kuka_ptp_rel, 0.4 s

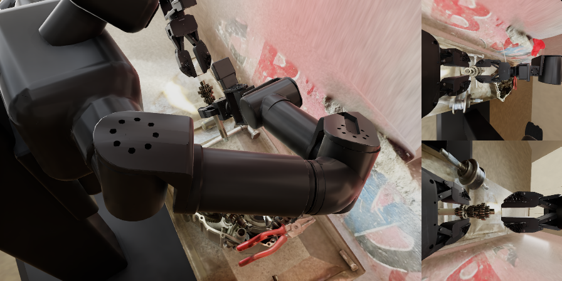R joints -84 -32 110 -112 -66 25 5, 330 111 133, 0 70 -71, 100 0 0, 40. L joints -33 84 -47 -125 40 18 -53, 332 186 223, 0 -70 -72, -100 0 0, 24. Camera -20 -440 905, 30 47 -83, 84 -54 0

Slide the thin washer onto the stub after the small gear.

R: GRIP(0.0)
L: PTP_REL {A1 5.92, A2 -1.74, A3 5.88, A4 -0.27, A5 -1.45, A6 1.36, A7 -0.17}
L: GRIP(0.0)
